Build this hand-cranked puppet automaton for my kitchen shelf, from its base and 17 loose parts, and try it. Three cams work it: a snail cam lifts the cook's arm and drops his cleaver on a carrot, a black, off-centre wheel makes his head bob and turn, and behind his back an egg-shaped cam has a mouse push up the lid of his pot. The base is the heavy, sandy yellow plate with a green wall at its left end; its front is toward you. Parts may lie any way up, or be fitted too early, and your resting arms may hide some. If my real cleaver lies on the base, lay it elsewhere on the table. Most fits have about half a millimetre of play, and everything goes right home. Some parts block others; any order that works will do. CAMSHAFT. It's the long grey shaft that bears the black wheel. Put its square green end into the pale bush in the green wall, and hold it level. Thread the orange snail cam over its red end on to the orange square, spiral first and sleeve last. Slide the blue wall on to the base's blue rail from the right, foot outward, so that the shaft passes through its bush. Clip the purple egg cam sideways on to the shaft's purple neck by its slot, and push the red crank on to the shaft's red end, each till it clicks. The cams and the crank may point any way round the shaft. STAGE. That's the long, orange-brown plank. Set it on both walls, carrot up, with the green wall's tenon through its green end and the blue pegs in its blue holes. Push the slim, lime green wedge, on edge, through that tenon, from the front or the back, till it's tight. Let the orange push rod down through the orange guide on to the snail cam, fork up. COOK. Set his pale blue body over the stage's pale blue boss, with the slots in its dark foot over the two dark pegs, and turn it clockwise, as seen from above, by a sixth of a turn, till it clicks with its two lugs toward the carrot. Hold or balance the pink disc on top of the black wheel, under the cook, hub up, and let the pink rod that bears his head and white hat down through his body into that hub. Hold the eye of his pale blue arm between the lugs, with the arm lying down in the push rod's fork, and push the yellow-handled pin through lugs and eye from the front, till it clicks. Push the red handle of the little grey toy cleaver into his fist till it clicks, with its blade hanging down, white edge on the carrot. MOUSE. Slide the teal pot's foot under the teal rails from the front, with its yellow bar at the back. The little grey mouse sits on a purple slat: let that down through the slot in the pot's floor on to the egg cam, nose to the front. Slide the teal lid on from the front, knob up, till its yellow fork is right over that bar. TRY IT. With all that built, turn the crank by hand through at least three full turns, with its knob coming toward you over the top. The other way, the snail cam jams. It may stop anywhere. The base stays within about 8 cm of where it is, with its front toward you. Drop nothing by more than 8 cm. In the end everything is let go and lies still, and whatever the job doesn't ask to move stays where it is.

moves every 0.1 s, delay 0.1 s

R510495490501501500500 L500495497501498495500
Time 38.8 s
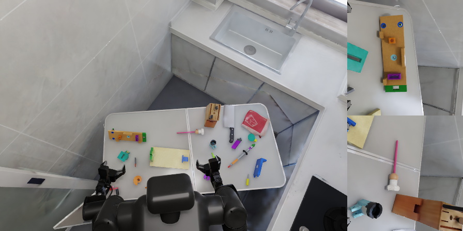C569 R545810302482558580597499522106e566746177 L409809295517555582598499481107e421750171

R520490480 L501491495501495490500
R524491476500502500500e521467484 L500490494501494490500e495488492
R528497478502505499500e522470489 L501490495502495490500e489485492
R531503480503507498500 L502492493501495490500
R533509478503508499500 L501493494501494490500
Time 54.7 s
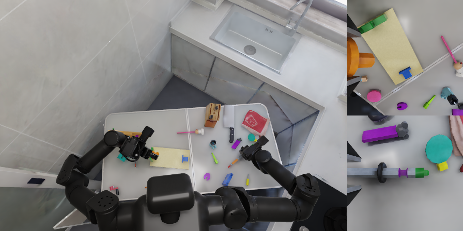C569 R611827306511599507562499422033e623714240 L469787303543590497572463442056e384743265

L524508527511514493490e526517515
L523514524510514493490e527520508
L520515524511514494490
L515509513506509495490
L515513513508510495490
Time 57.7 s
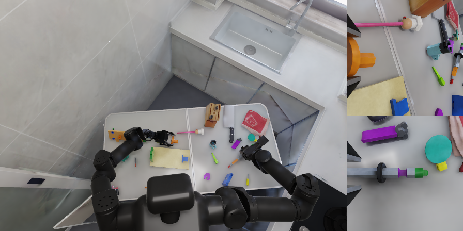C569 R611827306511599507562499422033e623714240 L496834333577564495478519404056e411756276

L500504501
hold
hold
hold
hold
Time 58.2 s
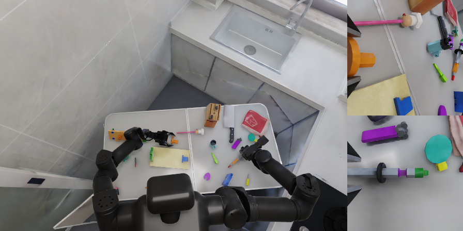C569 R611827306511599507562499422033e623714240 L496835333577564495477520405056e414757276

L500501500
L500502500
L499502500
L499502500
L499503500500499501490
L500503499
L500503499
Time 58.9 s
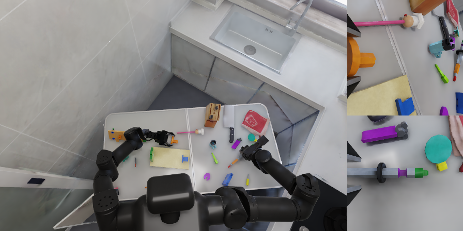C569 R611827306511599507562499422033e623714240 L496836333577564496478520405056e414757276

L499505499
L499505499
L501504498
L500505499
L500505499
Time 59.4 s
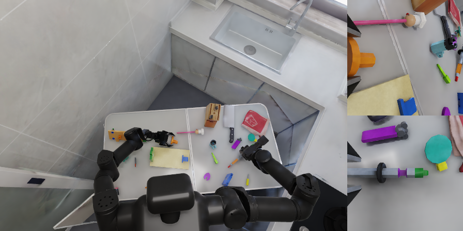C569 R611827306511599507562499422033e623714240 L495838333576564496478520405056e415757276

L500505499
L500504499
L500504499
L500504499
L500505499
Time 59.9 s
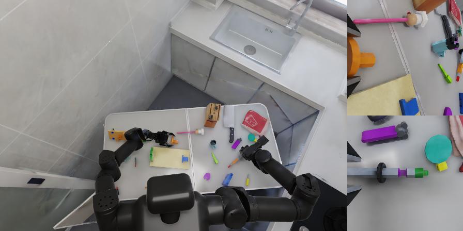C569 R611827306511599507562499422033e623714240 L496839333577564496478520405056e417758276

L500500500
L500500500500500500490
hold
hold
hold
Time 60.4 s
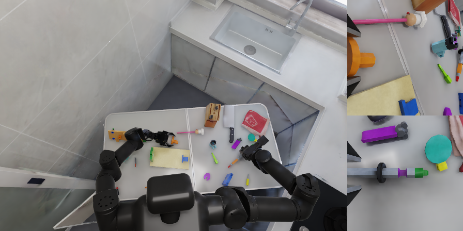C569 R611827306511599507562499422033e623714241 L496839334577564496478520405056e418758277

hold
R500511501 L500501500500500500514
R501513501 L500501500500500500514
R504519502 L500500499500500500511
R503522504 L500499499
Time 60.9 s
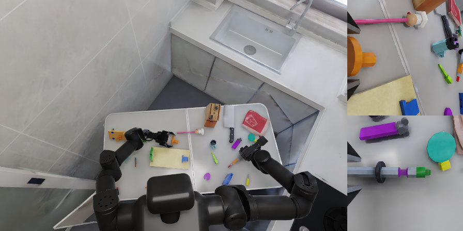C569 R612831306511599507563499422033e622717242 L496839333577564496478520405067e417758277

R499525503
R501516505 L494497501
R500512503 L490493501
R501506502501501499475 L488491502
R499502500500501500475 L491490502
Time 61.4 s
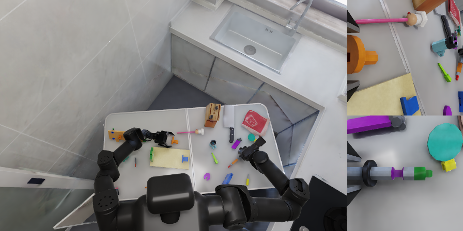C569 R612839307511599508562499421026e619728239 L493837333577564496478520405067e414757276

R499500499500500500482 L492491502
R499500499500500500491 L494492501
R499501499500500500491 L494493501
R499501499500500500491 L495494501
R500500500 L495494502
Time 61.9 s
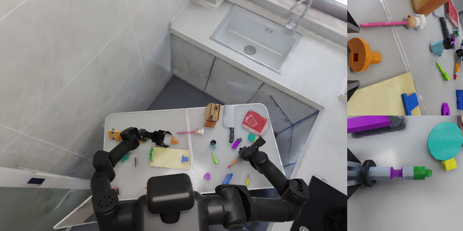C569 R612839307511599508562499421018e619729238 L490834333577564496478520405067e410756275

L495494502
L497495501
L498497501
L500498501
L500498501
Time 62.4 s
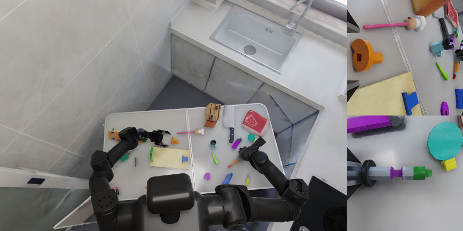C569 R612839307511599508562499421018e619728238 L488833334577564496478520405067e408755275

L500498501
L500498501
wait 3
R493487499
R485474498
R483466499
R478471498502495504490
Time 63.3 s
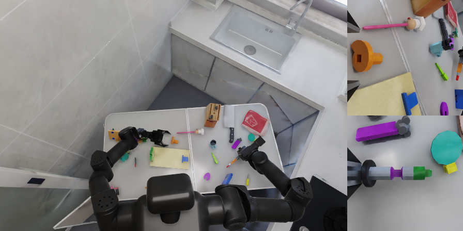C569 R608831307511599508561500421018e621723238 L488833334577564496478520405067e408755275

R472477497505490508490
R478487495503491506490
R482492492503495506490 L491488500
R479489498505494507490 L482476500
R475488499506493509490 L477469501
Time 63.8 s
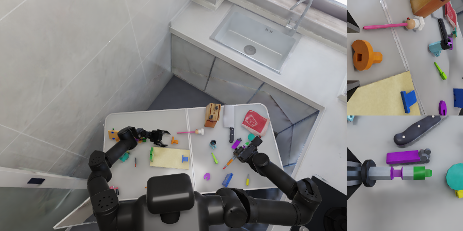C569 R596823305497599516570514430018e623716234 L485828334577564496478520405067e404753274

R484492501504495506490 L487480500
R480491500504494506490 L489480497503503500500
R470487499506491508490 L486475493504505500500
R471488498505492508490 L484475495505505500500
R471489498505492507490 L489480494507507500467
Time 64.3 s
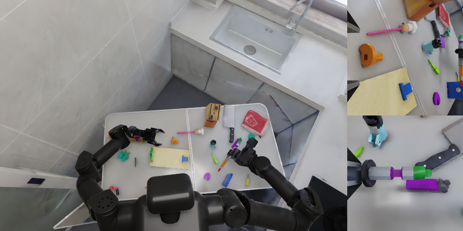C569 R583818304481596522575529441018e622718227 L477817332576564495473524407067e393747271

R467488499505491507490 L493483493509509500467
R466488497505491508490 L494485494509509500476
R467488498505491508490 L494485493509509501492
R466489497505491507490 L494485492509509501500
R463489497505491507490 L495484491509509501500e491496493
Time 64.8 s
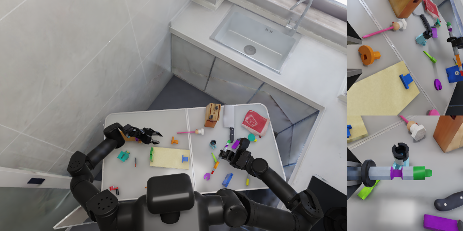C569 R567813303465590527579543456018e622718225 L473808329575566494459538417035e387743269

R462489496504490508490 L495484491509509501500e491496492
R462489497504490507490 L497483491509508500500
R463489497504490506490e501502510 L496484491510508501500
R476492498503493504490e500503506 L498489494507505501500
R476492499503493504490 L498488494506505501500
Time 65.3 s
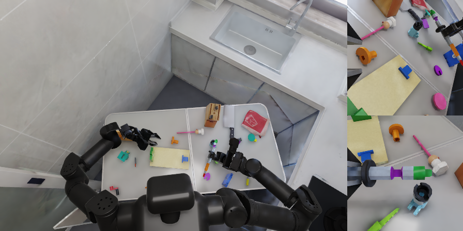C569 R551808301451584526579555471018e622719229 L471801324572569494448548430035e382739266

R469491498504492505490 L498486492508507501500
R462489496504490506490 L497483491510508501500
R476493497502493504490 L499489494507505501500
R476493498502493504490 L499489493506505501500
R469492498503491505490 L499486491508506501500
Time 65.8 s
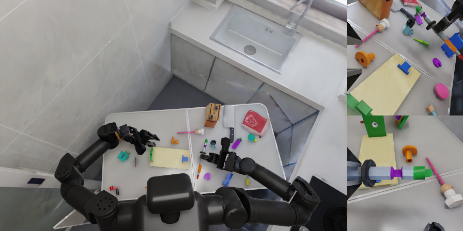C569 R537804299441578523576563484018e622719236 L470795321569572495439555442035e379736264

R464490496504489505490 L499483490510507502500
R477492500503493503490 L500489493507505501500
R475491501503494504490 L501489494507505501500
R470491500503491504490 L499488492509506502500
R463489498503489505490 L501484490510508502500
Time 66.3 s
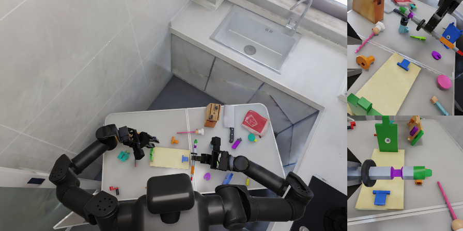C569 R522801296433572515573568499018e620726240 L470789317566575499432560458035e376732262

R476492503503494503490 L501490493506505501500
R476492502503493504490 L501490493507505501500
R470492498503489504490 L500488491510507502500
R467490499504489505490 L502486489510508502500
R467490500503488504490 L504485488510507502500
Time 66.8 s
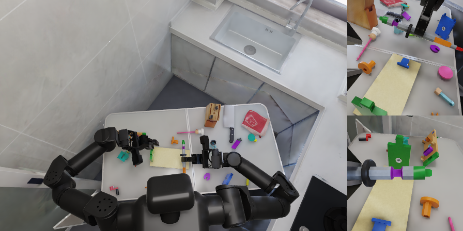C569 R507797295426567507567573514018e612741243 L470783313564577503426562475035e373729259

R468491498502487503490 L505486487510507503500
R470490500502489503490 L505487488509506502500
R483494501501494502490 L503492493506504501500e498501495
R488496501501495501490 L508499494e502507498
R489497500501494500490 L512504492
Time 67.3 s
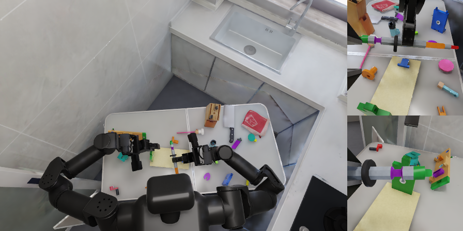C569 R496794294423564496561575526018e604751251 L472778309561579509422562489035e371727258

R488496499501495501490 L514505491
R491497500500496501490 L511505493
R493498499500497501490 L509504494
R494498500500497501490 L508504495
R495499499 L507504495
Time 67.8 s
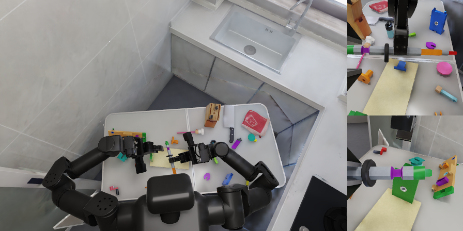C569 R491792293423563491558575531018e600753255 L477780306562578509423562489035e373730258

R495498500501498500490 L507503495
R494498500501497500490 L507503495
R495499500 L506503496
R498499500 L503503496
L501502498
